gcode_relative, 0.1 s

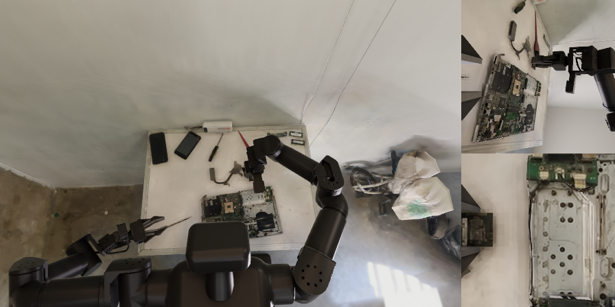R 444 -139 23, 1 0 -100, -11 99 0, 37. L 219 248 110, 35 -90 -25, -93 -37 0, 30. Camera 47 -40 1247, 38 0 -92, -4 -100 -1

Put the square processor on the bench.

T1 G91 G1 X-0.2 Y0.1 Z-2.2 A0.0 B0.0 C0.0 S26.2
T2 G91 G1 X0.0 Y0.0 Z0.0 A0.0 B0.0 C0.0 S31.6
